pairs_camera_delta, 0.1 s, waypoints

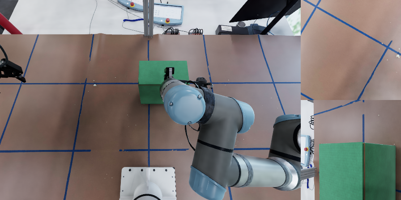R 66 -65 573, -1 -26 97, 1 97 26, 61. L -507 -51 517, -1 35 94, 87 -46 18, 88. Camera 796, 1 -35 -94

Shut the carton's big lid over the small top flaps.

R: position x=+17 y=+5 z=-47 rotation rx=-0.3 ry=+0.0 rz=+0.6 grip=+25 | L: position x=+0 y=+0 z=+0 rotation rx=+0.0 ry=+0.0 rz=+0.0 grip=-1
